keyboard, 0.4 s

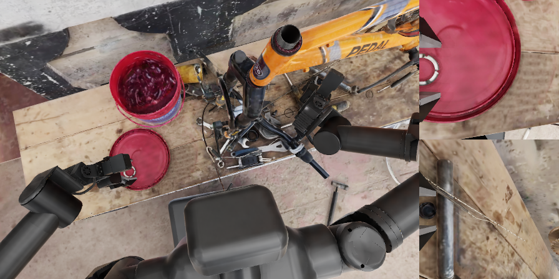R 386 938 357, 44 58 69, 84 0 -54, 36. L -263 936 54, 44 89 13, 29 -1 -96, 54. Camera 969, 0 99 17, 100 0 0

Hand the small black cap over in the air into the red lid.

R> d3 f4 w6 x1
